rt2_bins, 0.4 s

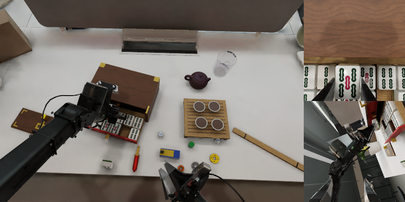R 220 -38 172, 72 70 0, -26 27 -93, 43. L 429 165 82, 45 -13 -88, -25 -97 1, 32. Camera 154 -3 750, 44 2 -90, 5 -100 0

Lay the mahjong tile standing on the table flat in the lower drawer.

0 128 128 128 128 128 128 130 128 128 128 128 128 128 255
